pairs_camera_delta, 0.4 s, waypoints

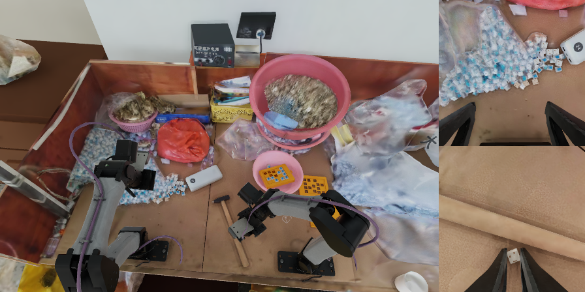R 89 338 939, -39 72 58, -60 -67 43, 13. L -279 127 877, 0 25 97, 100 8 -2, 71. Camera 981, 2 -55 -83

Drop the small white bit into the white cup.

R: position x=+5 y=-48 z=-38 rotation rx=+0.6 ry=+0.4 rz=-0.1 grip=-3 | L: position x=+0 y=+0 z=+0 rotation rx=+0.0 ry=-0.1 rz=-0.1 grip=-1
